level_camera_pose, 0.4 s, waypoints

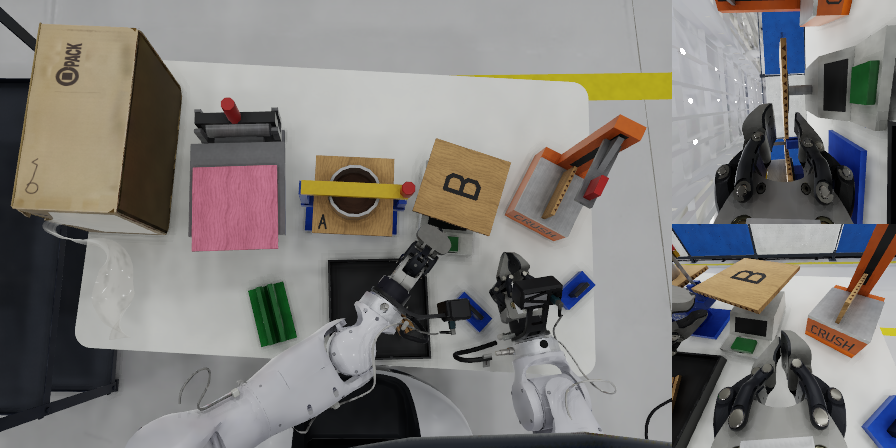R 300 886 90, -17 20 96, 99 7 15, 0. L 174 865 126, 62 8 78, -3 100 -7, 23. Camera 983, 0 99 17, 100 0 0
R575722272483520596599507515000 L543716282562508578497600493023

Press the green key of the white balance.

R564724275482528594598509516000 L536717273559513580501599484024
